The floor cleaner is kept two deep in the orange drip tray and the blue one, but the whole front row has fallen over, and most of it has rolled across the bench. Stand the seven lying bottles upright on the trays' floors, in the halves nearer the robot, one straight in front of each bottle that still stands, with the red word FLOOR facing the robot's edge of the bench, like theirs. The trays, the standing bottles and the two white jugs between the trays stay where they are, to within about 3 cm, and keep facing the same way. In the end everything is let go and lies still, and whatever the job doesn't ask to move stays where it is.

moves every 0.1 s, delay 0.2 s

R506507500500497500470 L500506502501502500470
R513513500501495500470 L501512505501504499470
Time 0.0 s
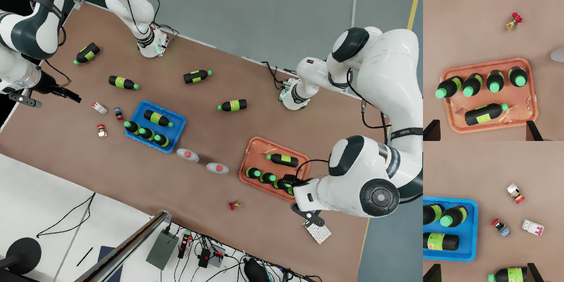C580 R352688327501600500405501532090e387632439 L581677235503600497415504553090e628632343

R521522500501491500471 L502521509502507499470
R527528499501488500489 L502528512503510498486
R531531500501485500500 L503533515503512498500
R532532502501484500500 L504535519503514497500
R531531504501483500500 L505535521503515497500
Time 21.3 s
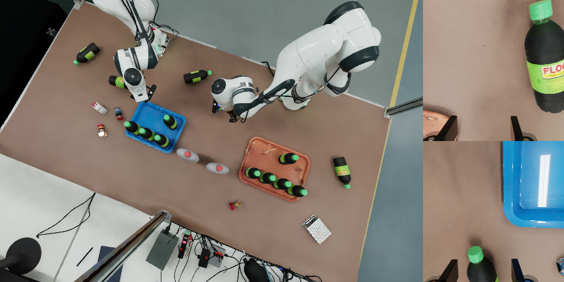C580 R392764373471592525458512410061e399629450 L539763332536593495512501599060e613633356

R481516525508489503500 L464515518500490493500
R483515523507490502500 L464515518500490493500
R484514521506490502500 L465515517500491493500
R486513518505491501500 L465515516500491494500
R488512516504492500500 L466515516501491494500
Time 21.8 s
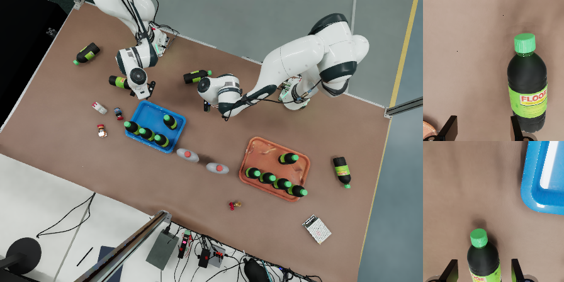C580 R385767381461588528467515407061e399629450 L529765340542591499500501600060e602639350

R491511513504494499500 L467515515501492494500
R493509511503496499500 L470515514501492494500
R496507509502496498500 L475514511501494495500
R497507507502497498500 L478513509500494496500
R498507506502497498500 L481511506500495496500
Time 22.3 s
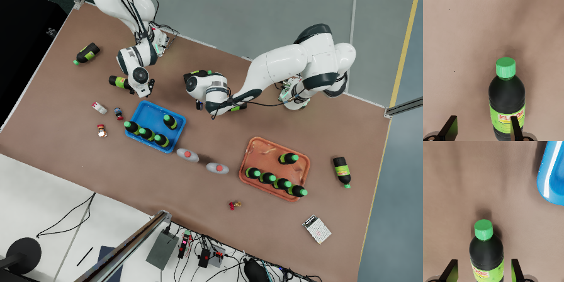C580 R381770385456585529471517406061e399629450 L520768347546589504491501600060e593646347

R498506506502497498500 L483510505500496496500
R498506506502497498500 L484509504500496496500
R498506505501497498500 L485510504500497497500
R499506505501498498500 L486510504501497497500
R499506504501498498500 L487510504501498497500
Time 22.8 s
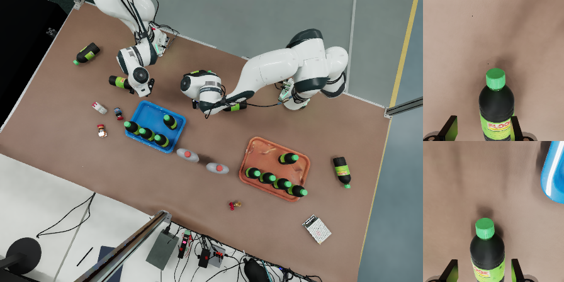C580 R380770386456585529471518406061e399629450 L515769351548587505487501599060e588650346

R499505504501498498500 L488510503500498497500
R500505504501498498500 L490509502500498497500
R500505504501498498500 L492509500500498497500
R500503503501498498500 L494508499500498498500
L495508498500498498500
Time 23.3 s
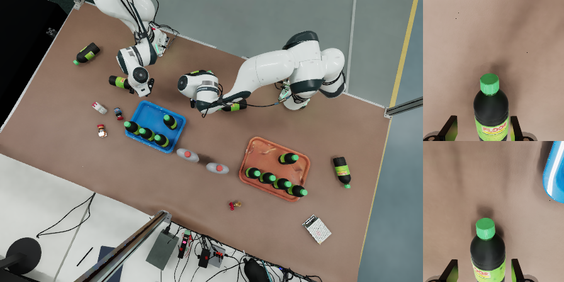C580 R380771386456585529472518406061e399629450 L513770352549587506487500599060e585652346

L495508497500498498500
L495508498
R502499500 L495508498
R502499500 L496506499
L497504499
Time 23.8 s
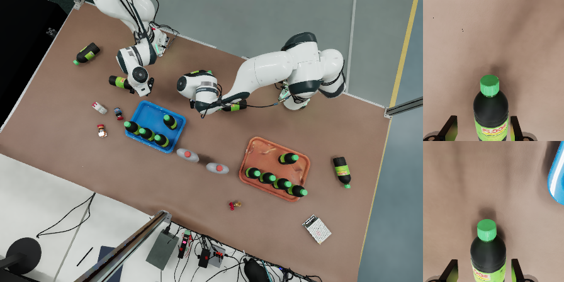C580 R379772387456585529474519405061e399629450 L512771352550587507486500599060e584654345

hold
L500498499
L501497499
L502497499
L502497499
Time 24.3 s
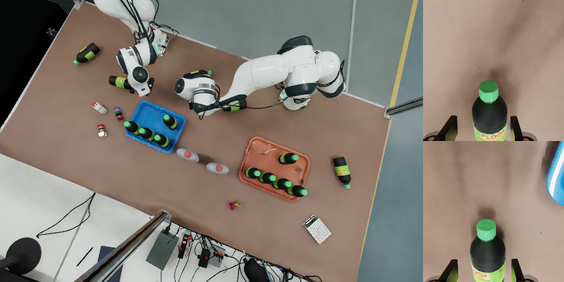C580 R379771387456585529474519405061e399629451 L511773352551586508485500599060e582656344

L502498499
L502498499
L502498499
L502498500
L502498500
L502498500
L502498500
L503498500
